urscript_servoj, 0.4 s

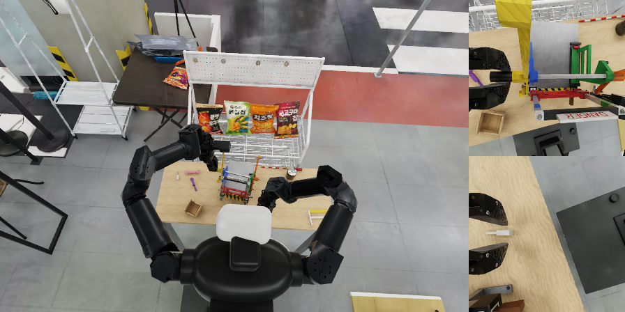R joints -101 -32 140 -107 6 8 44, 369 -147 25, 1 0 -100, 37 93 1, 31. L joints 74 147 66 -84 41 29 -63, 514 120 223, -10 -25 -96, -98 21 4, 18. Camera -125 42 1408, 52 -1 -85, 2 -100 3
servoj([-1.7630, -0.5660, 2.4388, -1.8694, 0.0973, 0.1439, 0.7719]) # right
rq_move(171) # right
servoj([1.2933, 2.5648, 1.1562, -1.4600, 0.7079, 0.5075, -1.1078]) # left
rq_move(206) # left

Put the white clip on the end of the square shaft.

servoj([-1.7382, -0.5531, 2.4435, -1.8435, 0.1043, 0.1433, 0.7593]) # right
rq_move(255) # left
